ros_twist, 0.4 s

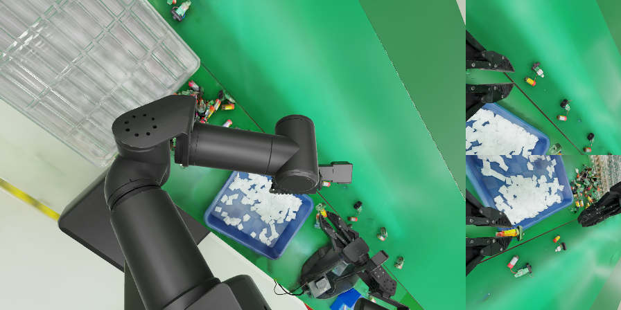R 337 -185 92, 15 63 -76, 98 -22 1, 19. L 358 86 101, 41 -32 -86, -60 -80 1, 24. Camera 127 495 758, 13 -40 -91, 73 -58 36

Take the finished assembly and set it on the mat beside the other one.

right_twist: {linear: {x: -0.098, y: -0.096, z: -0.008}, angular: {x: -0.01, y: 0.00, z: -0.43}}
right_gripper: {position: 0.000}
left_twist: {linear: {x: -0.060, y: 0.074, z: -0.013}, angular: {x: 0.09, y: 0.18, z: 0.70}}
left_gripper: {position: 0.023}
